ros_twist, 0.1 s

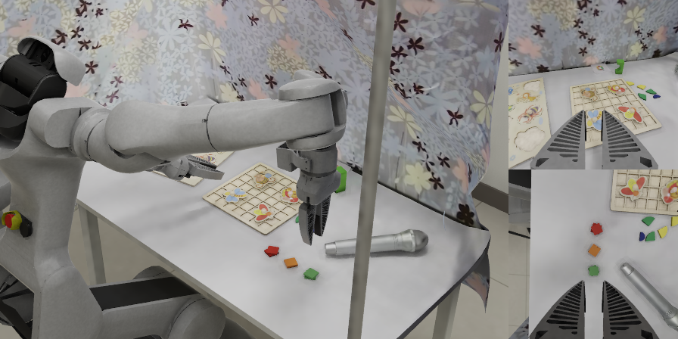R 407 -297 122, 0 0 -100, 100 7 0, 31. L 449 54 101, 80 -20 -56, -25 -97 -1, 28. Camera -683 -1147 1235, 60 57 -57, 69 -73 0

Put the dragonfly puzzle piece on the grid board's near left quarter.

right_twist: {linear: {x: 0.000, y: 0.000, z: 0.000}, angular: {x: 0.00, y: 0.00, z: 0.00}}
right_gripper: {position: 0.031}
left_twist: {linear: {x: 0.009, y: 0.000, z: -0.014}, angular: {x: 0.00, y: 0.00, z: 0.00}}
left_gripper: {position: 0.030}
